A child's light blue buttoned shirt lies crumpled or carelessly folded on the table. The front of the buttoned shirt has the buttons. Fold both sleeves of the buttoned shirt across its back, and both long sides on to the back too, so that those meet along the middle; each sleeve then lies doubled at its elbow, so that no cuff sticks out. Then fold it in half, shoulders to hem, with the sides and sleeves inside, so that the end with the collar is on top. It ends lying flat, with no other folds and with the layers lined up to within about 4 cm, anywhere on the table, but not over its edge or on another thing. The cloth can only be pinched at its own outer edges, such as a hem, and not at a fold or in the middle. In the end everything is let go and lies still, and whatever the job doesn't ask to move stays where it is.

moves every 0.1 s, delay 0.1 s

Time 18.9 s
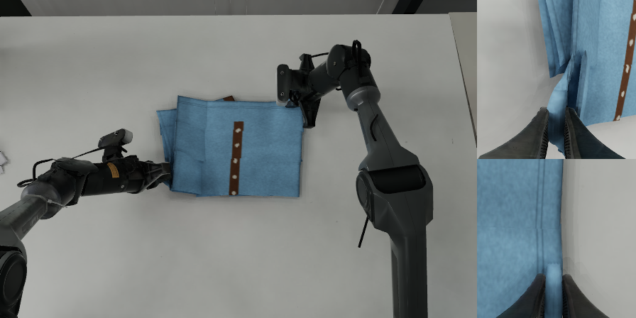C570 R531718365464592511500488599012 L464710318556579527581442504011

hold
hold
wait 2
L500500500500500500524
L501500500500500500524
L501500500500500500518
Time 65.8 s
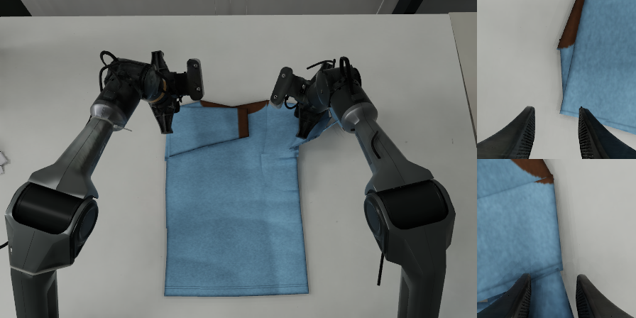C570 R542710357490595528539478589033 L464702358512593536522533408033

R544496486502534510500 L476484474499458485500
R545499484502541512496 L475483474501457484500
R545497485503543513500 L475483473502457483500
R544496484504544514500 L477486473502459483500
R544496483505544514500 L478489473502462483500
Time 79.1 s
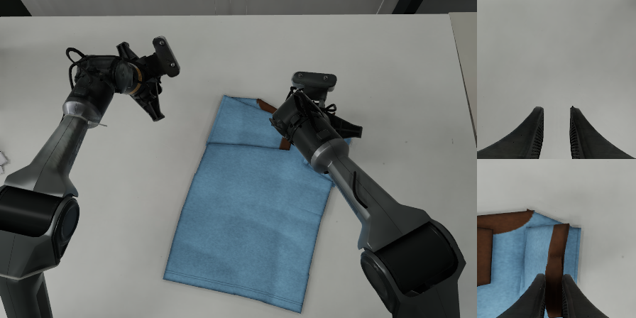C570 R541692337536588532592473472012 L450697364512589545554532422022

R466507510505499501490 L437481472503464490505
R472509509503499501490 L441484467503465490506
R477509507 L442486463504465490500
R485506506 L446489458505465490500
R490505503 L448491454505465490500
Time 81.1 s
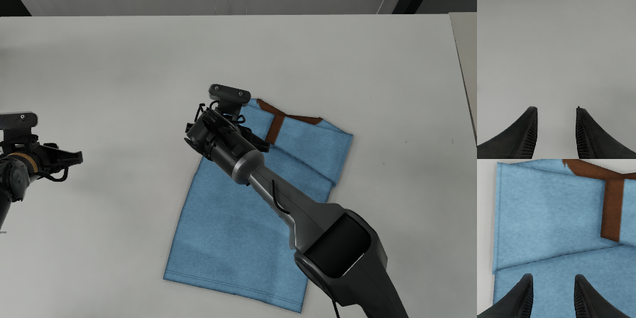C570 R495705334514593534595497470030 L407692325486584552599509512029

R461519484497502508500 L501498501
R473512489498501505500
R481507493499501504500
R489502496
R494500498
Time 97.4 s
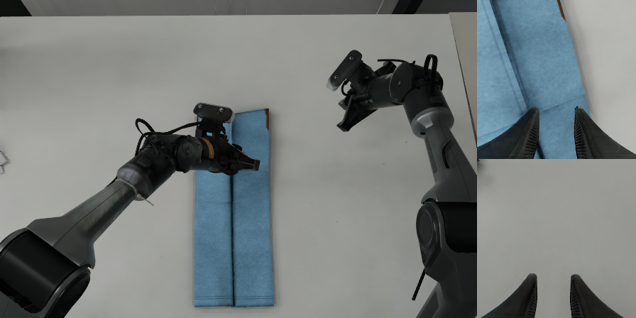C570 R553699358472591532551486585022 L500702329542587525584472454026

R426516511504451503500 L490503544517544511500
R431515505506454504500 L486503542518545509500
R435514500506457505500 L484503540518545508500
R445511497506465505500 L480504537519545506494
R453509495505470505500 L478505535519545505494
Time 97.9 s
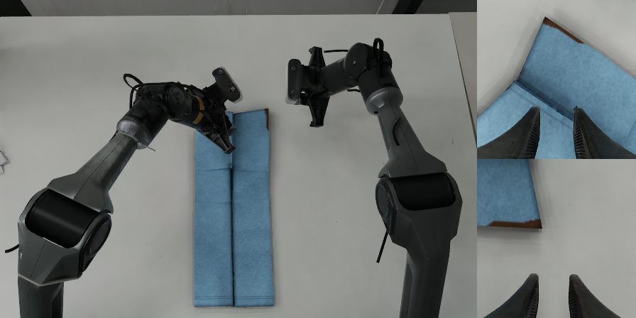C570 R528706362454587515493479597022 L494706347545587519540499408023

R466505495504479505500 L476505530519542504500
R476503495502486504500 L476504526518540503500
R485501497501493503500 L479503519515533502500
R490500498500496502500 L482501514512528501500
R492500499 L488500508508519500500
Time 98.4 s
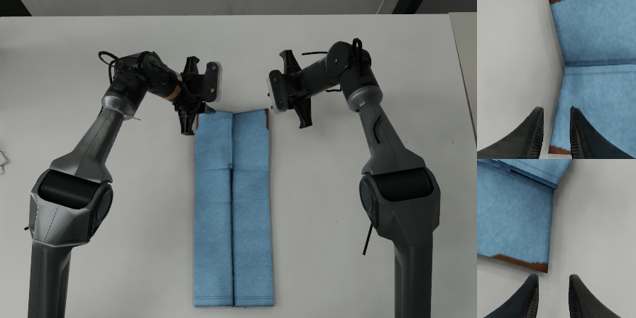C570 R520708361449586510475474593022 L485710359550586514488523403020

R493499498 L492498505505513499500
R493500498 L496496502503507499500
R493500498 L499495500501503498500
R494500498 L500495500
R496500499 L500495500
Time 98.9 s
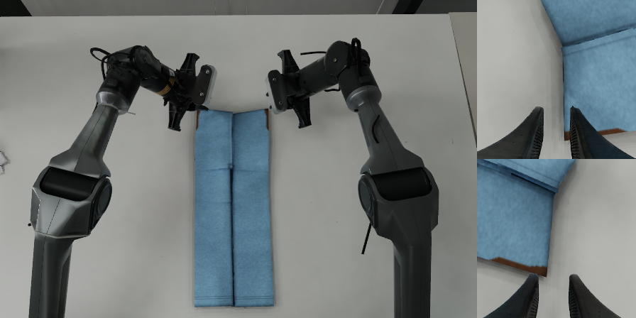C570 R519708361448585509474475593022 L483711361551585513477527407020

R498500500 L500495500
L500495500
L500496500
L500496500
L500497500
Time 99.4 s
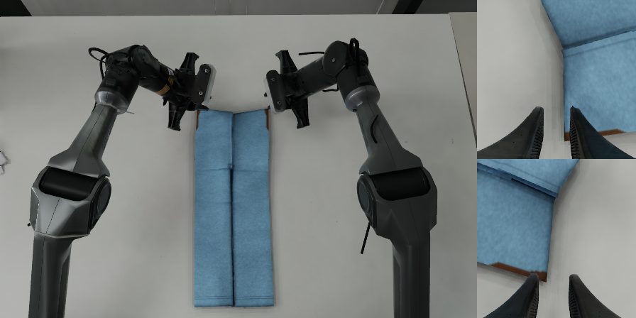C570 R519708361448585508474475593022 L483710361552585512478527406020

L500498500
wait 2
R494506498498502499500 L498502500499500501500
R488513496496503497500 L496506499499500502500
R487522496495503496500 L495516498497500503500
R489529498495502496500 L494527497495500503500
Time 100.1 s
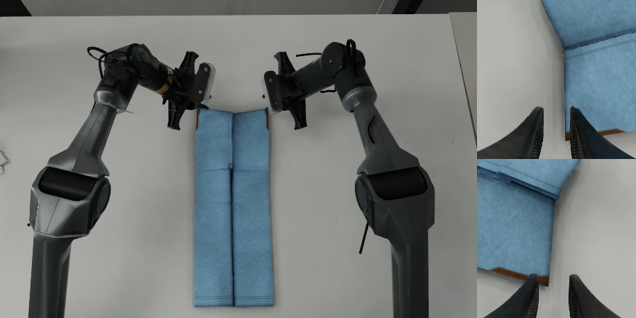C570 R516710360449586506475478594022 L483710361552584512478527406020

R495526499496501497500 L495529497495500503500
R500519501497501498500 L496526498496500502500
R504510502 L497516499498500502500
R504504501 L497509500
R504504500499501499478 L497505501500500501480
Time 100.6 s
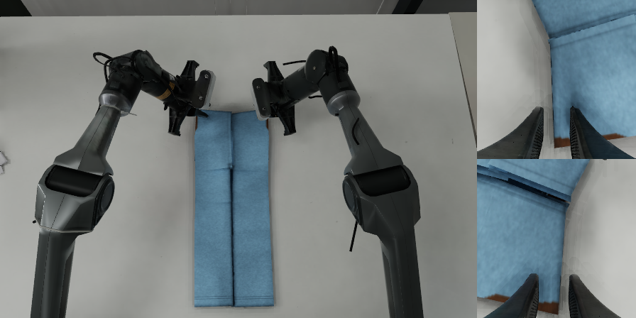C570 R513717360450586503475482595022 L482717359551586507477522405020

R504504500499501499478 L498505501500500501480
R504504500499501499489 L498505500500500502489
R504503500500501499489 L498505500500500502489
R504503500500501499489 L498505500500500501489
R504503500 L499504500
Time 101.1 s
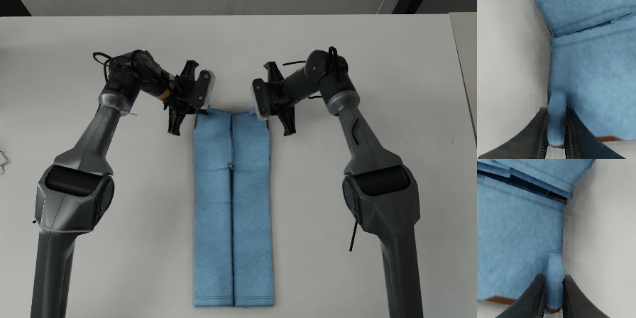C570 R513718359450587503475482595012 L482717360551586508477522405012

R503501500 L499503500
R502500501 L499503500
L499502500
L500502499
hold
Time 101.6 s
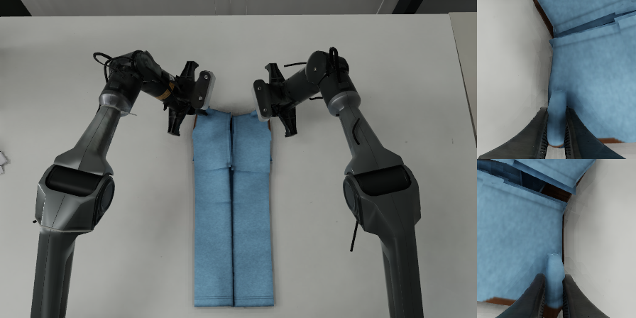C570 R514718359451587502475483595012 L482718359551586507477522405012

hold
hold
hold
hold
hold
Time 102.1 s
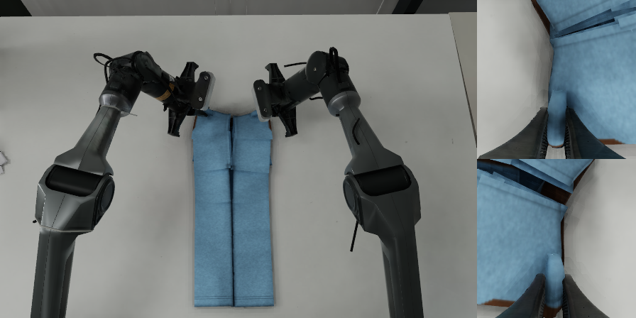C570 R514718359451587502475483595012 L481718359550586507477521405011

hold
hold
hold
hold
hold
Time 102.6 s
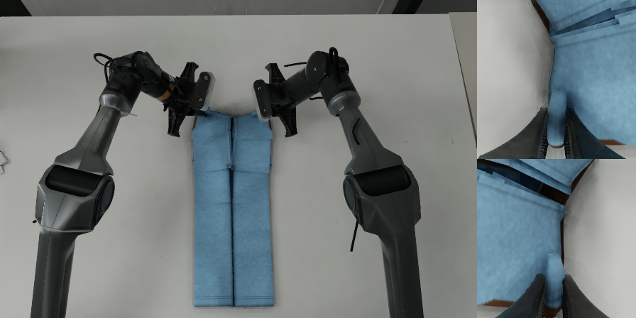C570 R514718359451587503475483595012 L481718359550586507477521405011

hold
hold
hold
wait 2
R500495501501500499490 L499494501501500502490
R501490502 L498489502503500504490
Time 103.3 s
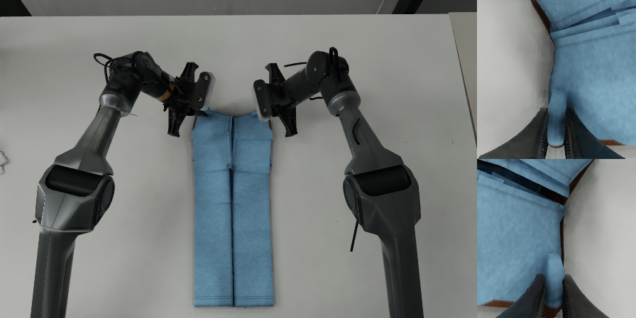C570 R514718359451587503475483595012 L481718359550586507477521405011

R502476503505500498490 L496473504507500507490
R503462504508500497490 L495458505511499510490
R502447502511500497490 L498443502514498510490
R500440498512500497490 L500435499515498509490
R499440487511501497490 L501435489514497506490
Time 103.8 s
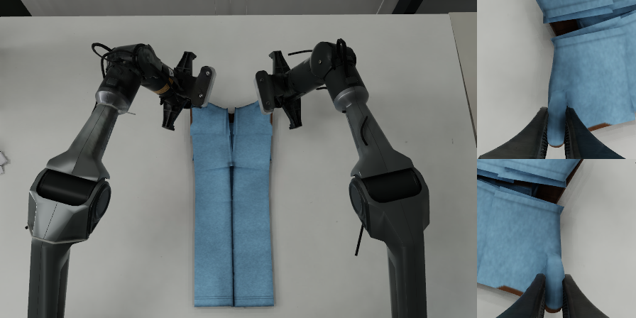C570 R516703360454588512475474593012 L479703360539590518473530409011

R497443477510501496490 L500438480513496504490
R497447467509502496490 L499443470511496503490
R498451462509502497490 L499446464510496503490
R498454457509502497490 L499449459510496502490
R499457455508502498490 L500451457509495502490
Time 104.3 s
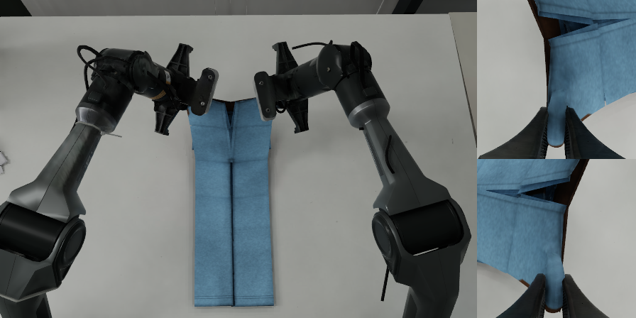C570 R516679347459588524476464590012 L478680347532589532472541413011

R499462451508502498490 L500457453509495501490
R499466448507503498490 L500461450508495501490
R499473445507503499490 L501467446507495500490
R499477443506503499490 L501472445507495500490
R500484441506503499490 L501478443506494500490
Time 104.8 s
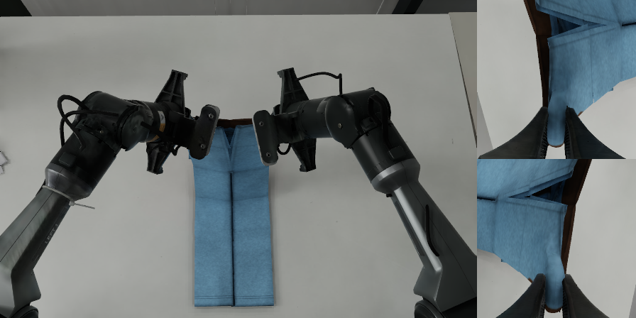C570 R516665324462586534478456587012 L478666324528587542474549416011

R500488440506503499490 L500483442506494500490
R501494440507502500490 L500489442506495499490
R500498440507502501490 L500493442506495498490
R500505441507502501490 L501500442506495498490
R500511443507502501490 L501506443506495497490
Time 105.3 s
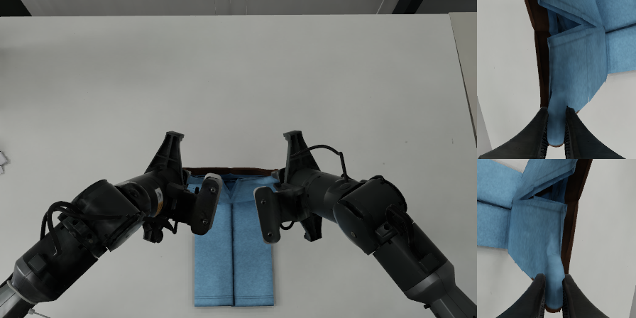C570 R517662298464583542480449584012 L478663298524584549476554419011

R501521447505503500490 L501517447506495498490
R501528450504503500490 L501525451506495499490
R501531456504504501490 L502528457506494498490
R500531460504504502490 L501528461507494498490
R498531466505503502490 L499527466508494497490
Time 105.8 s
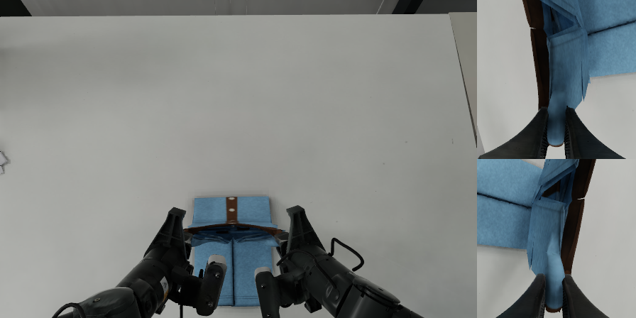C570 R518674275467581548482445581012 L479674276522580556478560423011

R498532470505503501490 L498527470508494497490
R499533475506503501490 L499528476509494497490
R500532479508504501490 L500531479509494498490
R500531484508504500490 L502530484509495498490
R500529487508504500490 L502527487508495498490
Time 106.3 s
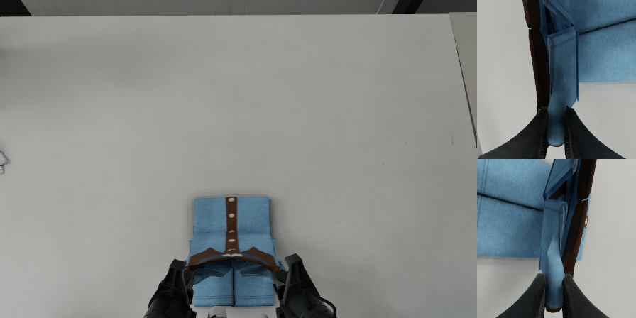C570 R517687263466577555485438577012 L478687264521573565482568429011

R501524492507503500490 L502521491506496498490
R502521495507503499490 L500517494505496498490
R502514498506502499490 L500511497504496499490
R502510499505501499490 L500508499504497499490
R502505501504501498490 L500503501503498499490
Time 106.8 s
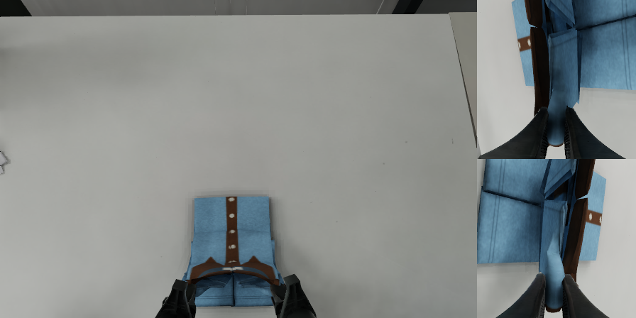C570 R517695260467573560488434574012 L479695260520570569485572432011

R502502502503500498490 L500500502503498500490
R502501503503500498490 L500499502
R502500503503500498490 L500499502
R502500503503500498490 L500498502
R502501503503500498490 L500498502
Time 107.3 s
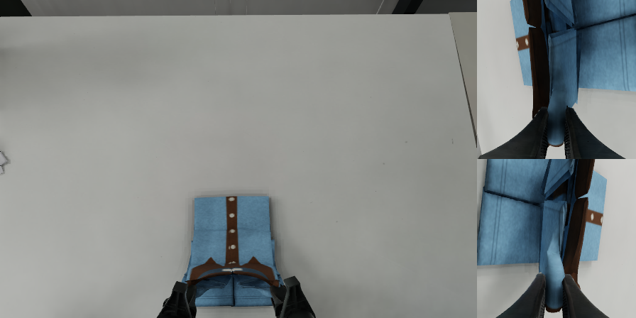C570 R517696260467573560489434574012 L478696260519569570485572433011

R502501502502500498490 L501498502
R501501501 L501498501
L501498500
L501498500
hold
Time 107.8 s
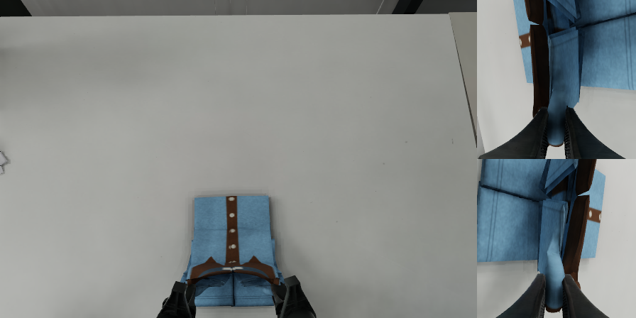C570 R518696261469572562488432573012 L478695261518568571486574434011

hold
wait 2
R500499499500500500519 L500500499499500500519
R500499498500500500519 L500500498499500500519
R500498495500500500514 L500498495499500500515
R500497492 L500497492
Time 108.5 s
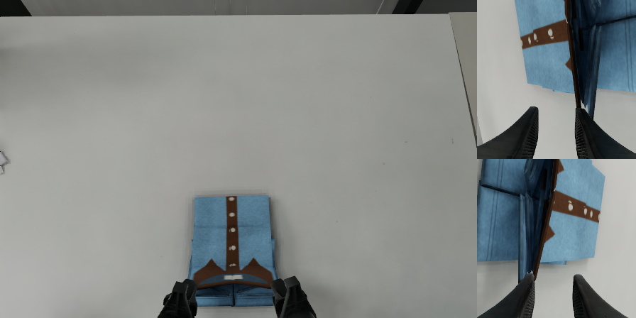C570 R518696260469572562487432572029 L479695260519568571486574434029

R500497491 L499497490
R499496491 L498498490
R497489490499501502500 L499492490498500499500
R496483490500500504500 L500485491497501497500
R505474490497502501500 L491477492490501499500
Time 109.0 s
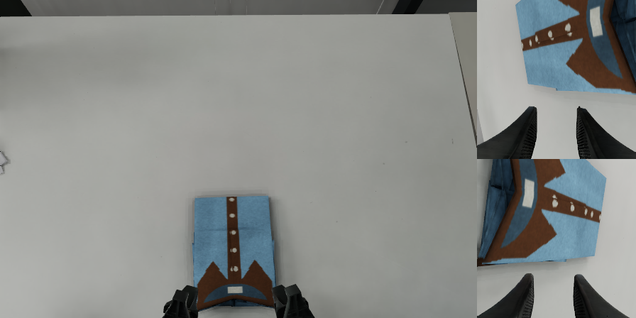C570 R518694257469571563486431571029 L479692257521568571487574434030

R513467491494504498500 L482473492484501502500
R525477500487508493500 L470482500477499506500
R533489509481511489500 L463494509472496507500
R532498510477510492500 L468499510472497501500
R525500506475506497500 L479499505473501493500
